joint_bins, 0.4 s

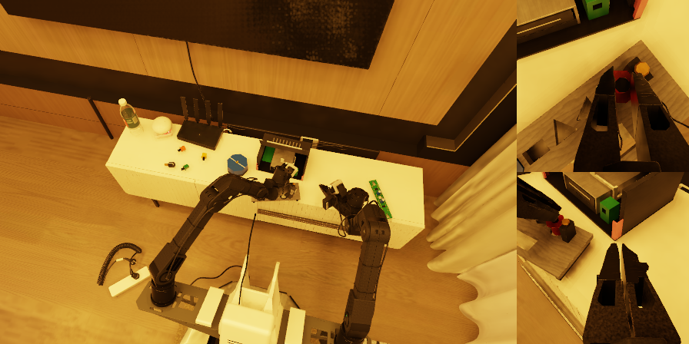R joints 9 108 -48 -63 35 -17, 472 -159 125, 65 69 -31, 73 -69 -1, 0. L joints -44 127 -97 -11 26 4, 488 -23 69, 67 -28 -69, -38 -92 0, 9. Camera -202 -51 1320, 49 12 -86, 24 -97 1

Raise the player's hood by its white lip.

128 128 128 128 128 128 0 127 130 124 130 130 128 0
